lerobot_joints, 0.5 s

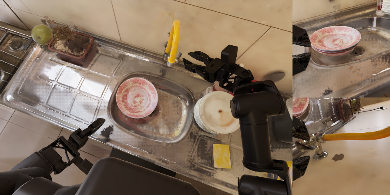R joints -36 -27 27 -96 -23 40 42, 590 -24 211, 43 80 -41, 88 -47 0, 35. L joints 85 52 7 -145 -74 24 -1, 212 248 79, 78 -25 -58, -50 32 -80, 13. Camera 168 12 822, 29 11 -95, 34 -94 0
{"right_j1.pos": -36.0, "right_j2.pos": -27.3, "right_j3.pos": 27.1, "right_j4.pos": -95.5, "right_j5.pos": -22.7, "right_j6.pos": 39.6, "right_j7.pos": 41.5, "right_grip.pos": 37, "left_j1.pos": 85.5, "left_j2.pos": 52.1, "left_j3.pos": 7.1, "left_j4.pos": -144.8, "left_j5.pos": -73.9, "left_j6.pos": 24.2, "left_j7.pos": -1.0, "left_grip.pos": 14}

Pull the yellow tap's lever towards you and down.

{"right_j1.pos": -38.0, "right_j2.pos": -23.2, "right_j3.pos": 30.6, "right_j4.pos": -89.8, "right_j5.pos": -19.5, "right_j6.pos": 34.8, "right_j7.pos": 40.6, "right_grip.pos": 23, "left_j1.pos": 85.5, "left_j2.pos": 52.1, "left_j3.pos": 7.1, "left_j4.pos": -144.8, "left_j5.pos": -73.9, "left_j6.pos": 24.2, "left_j7.pos": -1.0, "left_grip.pos": 15}
